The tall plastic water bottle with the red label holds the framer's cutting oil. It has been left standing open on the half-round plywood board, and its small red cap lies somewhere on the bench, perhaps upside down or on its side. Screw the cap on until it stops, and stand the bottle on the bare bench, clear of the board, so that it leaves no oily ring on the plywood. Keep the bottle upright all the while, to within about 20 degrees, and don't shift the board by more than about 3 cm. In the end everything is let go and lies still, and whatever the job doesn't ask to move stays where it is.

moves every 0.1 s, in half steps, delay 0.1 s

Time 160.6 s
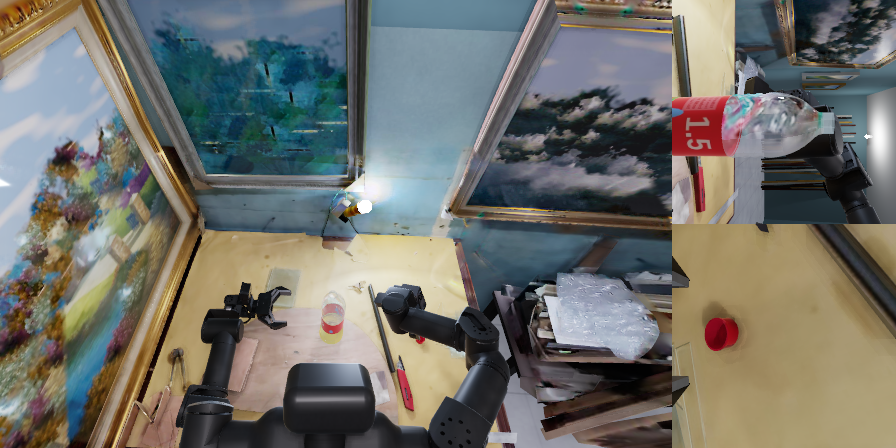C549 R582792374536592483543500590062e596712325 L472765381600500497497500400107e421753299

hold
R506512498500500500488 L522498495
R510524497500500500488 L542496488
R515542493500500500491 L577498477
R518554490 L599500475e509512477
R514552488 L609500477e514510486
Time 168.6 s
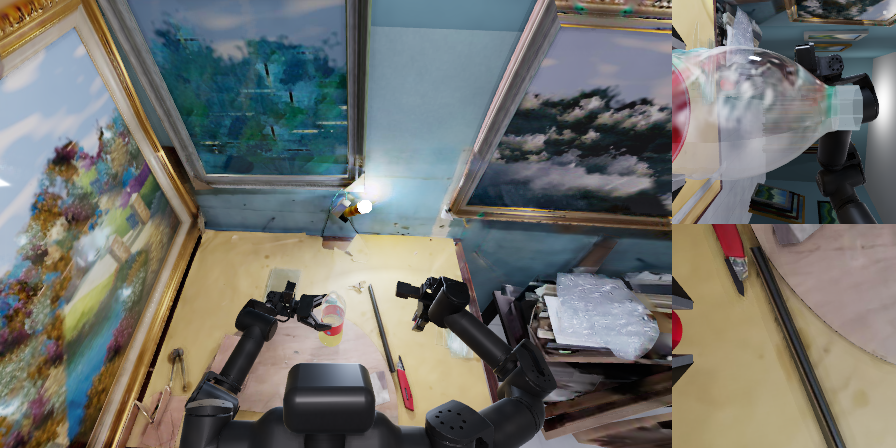C549 R574776374476596485517519597032e615713305 L507760372598501479479498402082e425752304

R439378520495472556490 L510476481503522495490
R434380521495470556490 L510480481503522495490
R426384520495470556490 L510484487503518495490e497480531
R420386520495472556490 L508484494505514496490e492478530
R412394516495472556490e455492556 L503486500504508499490
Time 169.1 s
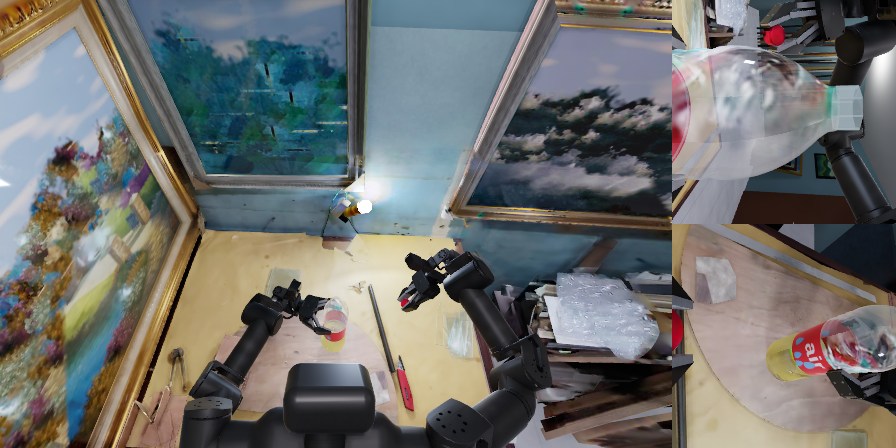C549 R556746377438572468479524595032e611711312 L508759367592500461461498408082e426749310

R406400516496470558490e456472560 L504482505
R398416509494468555490 L502482506
R389430504492468553490 L502482506e486488512
R377456496493470550490 L502480506e485486513
R373476491494472546490 L502484506
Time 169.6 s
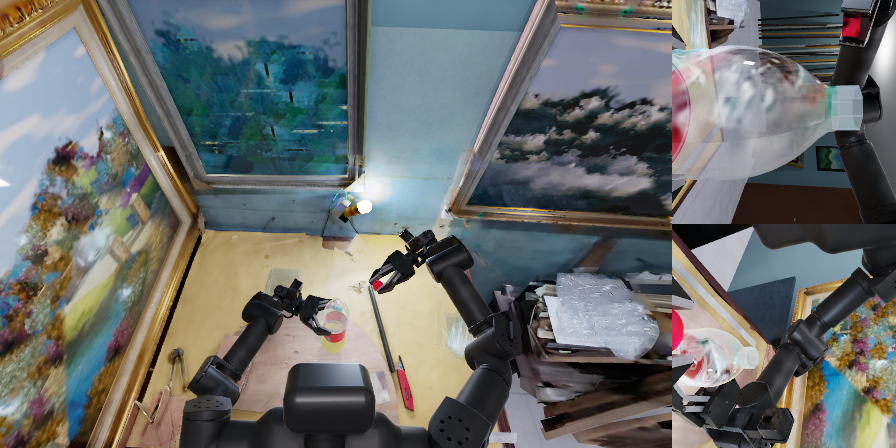C549 R530723379422531445445508583032e598708326 L508759366591500458458498409082e425747312

R395492486496484527490 L505482506
R420504489498496504490 L504480507503498495490
R464500494 L504480507503498495490
R485500494 L502480506e494492508
L502480506e494492508
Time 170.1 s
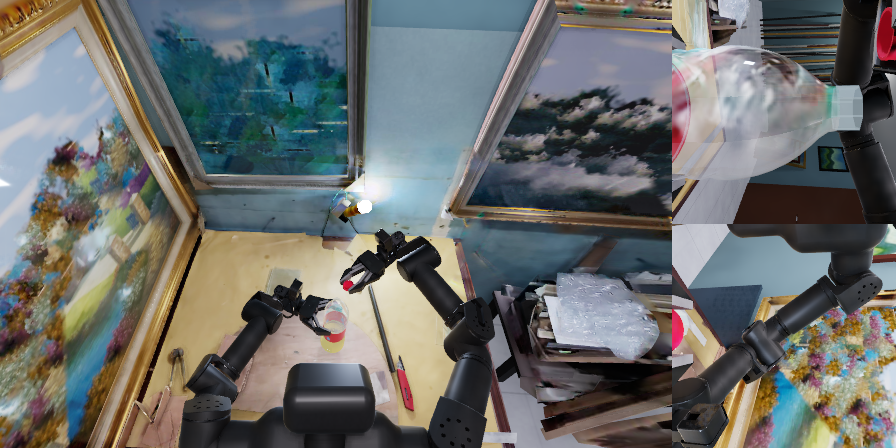C549 R510721377424517438437500578032e586709333 L508759366591501459459498409082e424747313

L502482506
L504480507
L504480507
L502486506
L503490503
